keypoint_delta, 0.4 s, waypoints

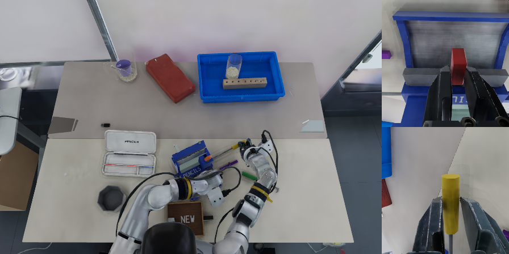R 196 995 378, -22 70 68, 32 71 -63, 16. L 44 985 227, -10 98 20, -89 1 -47, 12. Camera 1039, 0 91 42, 100 0 0

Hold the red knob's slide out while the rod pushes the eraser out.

R508497503512511493502489513 L500500500511500506489500494
